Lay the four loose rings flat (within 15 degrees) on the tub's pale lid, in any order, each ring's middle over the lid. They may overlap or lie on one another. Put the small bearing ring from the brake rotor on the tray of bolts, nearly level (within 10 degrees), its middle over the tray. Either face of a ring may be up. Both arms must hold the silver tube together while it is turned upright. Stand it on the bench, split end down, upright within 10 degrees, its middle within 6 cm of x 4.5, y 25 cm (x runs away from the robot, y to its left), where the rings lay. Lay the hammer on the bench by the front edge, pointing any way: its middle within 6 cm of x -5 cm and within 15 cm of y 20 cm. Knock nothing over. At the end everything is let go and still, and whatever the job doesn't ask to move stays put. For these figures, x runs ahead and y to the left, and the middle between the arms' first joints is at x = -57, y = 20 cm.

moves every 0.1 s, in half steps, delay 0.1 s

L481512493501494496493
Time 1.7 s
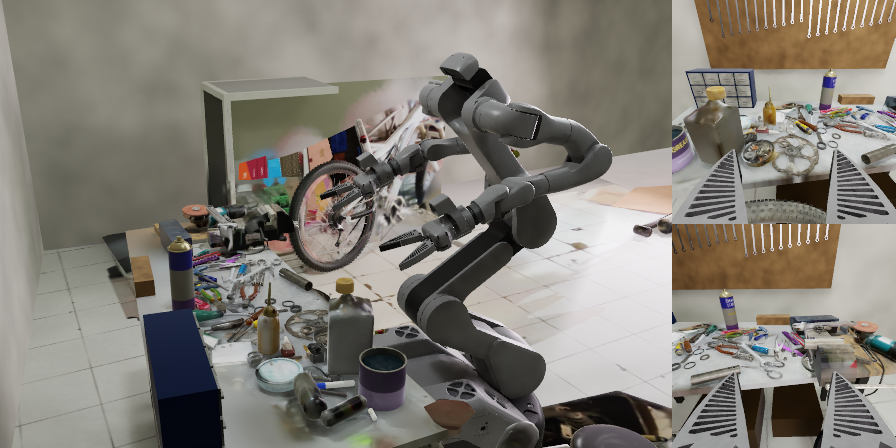C520 R488670767414541470467500594118e648617800 L533667643412538471469501595119e686617696

L462524486504490495493
L446528480504488495480
L439530476503486492485
L435532474505484493495
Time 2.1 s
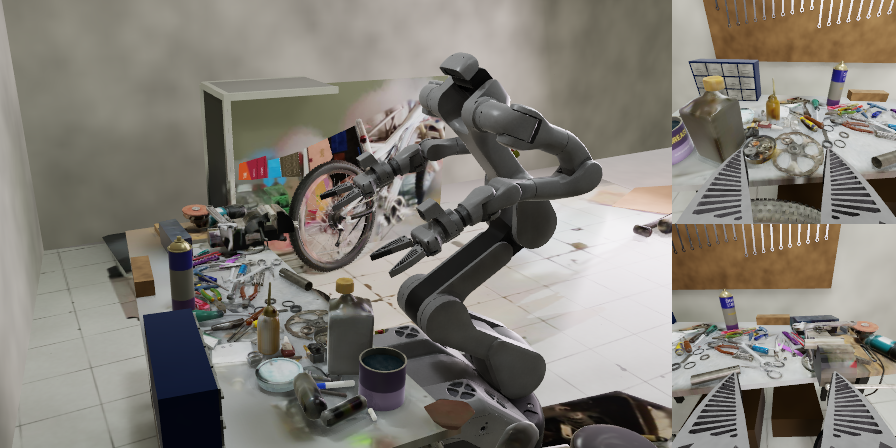C520 R488670767414541470467500594118e648617800 L526673641417543466462500593098e680628696

L457516482503490497500
L457516482501490496485
L448530479503486492485
L436534477505486493493
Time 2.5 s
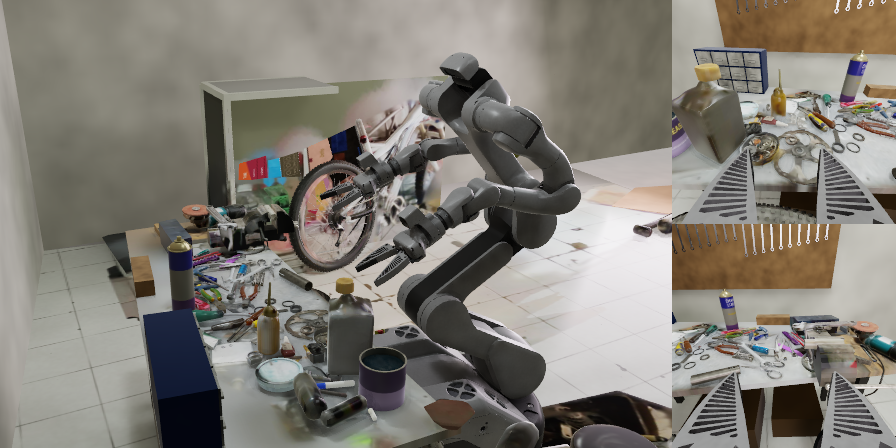C520 R488670767414541470467500594118e648617800 L515680637423549459453500588078e663646695

L454518481503490497500
L456518482503490497485
L448530479505486493485e405546487
L435532479505484491493e390546486
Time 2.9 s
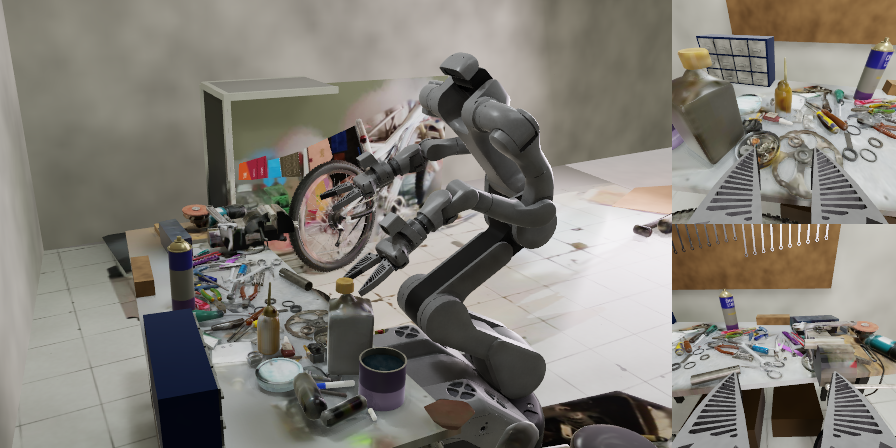C520 R488670767414541470467500594118e648617800 L507685634428553455447499585066e648656695

L452516487504490495500
L451516489503492497486
L445530482504488495486
L435532479505486493494
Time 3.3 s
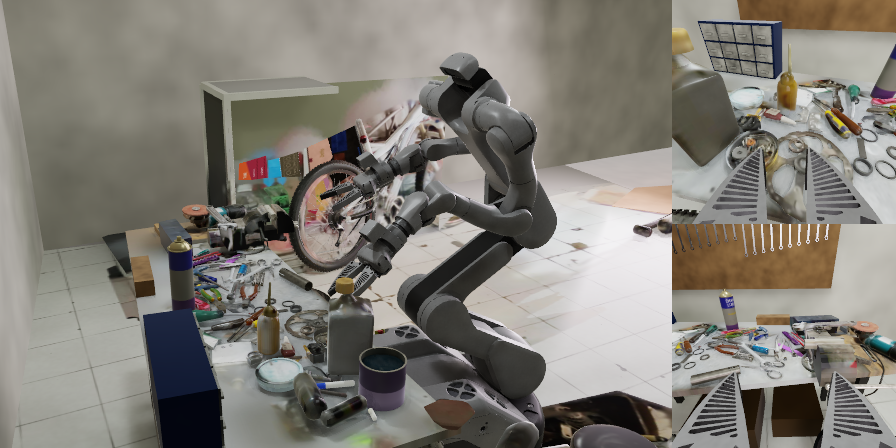C520 R488670767414541470467500594118e648617800 L498691630435557451440500580050e631662693

L454518485504490495500e432512482
L459514489506490496496e435508479
L462518482505488493500
L457514489506488494500
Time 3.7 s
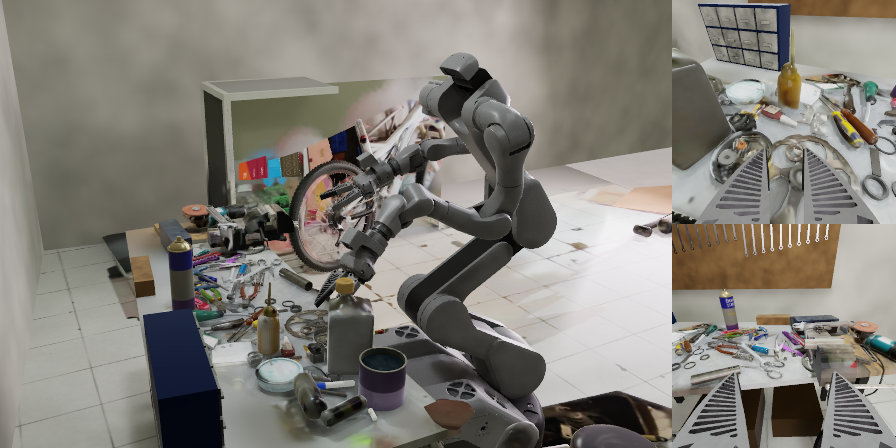C520 R488670767414541470467500594118e648617800 L488697626443563447432500573043e614664692

L462510493506490496500
L470508493505492498500e458500476
L482506496e480502467
L488500485499496497500
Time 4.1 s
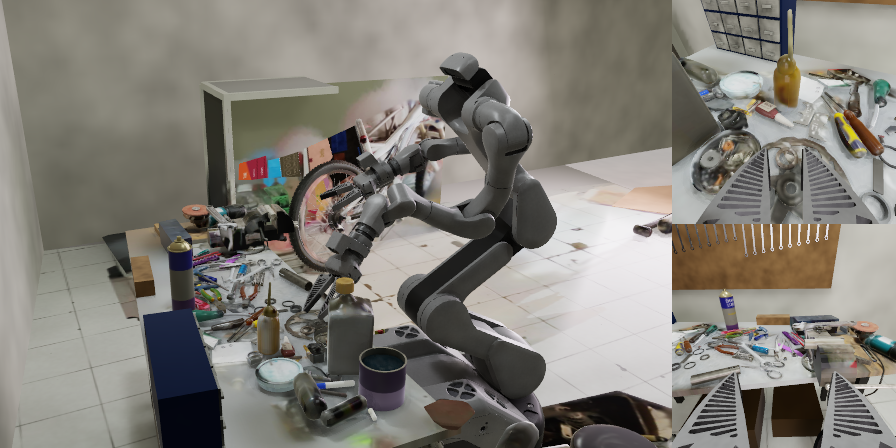C520 R488670767414541470467500594118e648617800 L483699626447566447428499570043e605664691

L487502489501496498500
L484502496503496499500
L488504498503496497500
L489504496503496497500e478498485
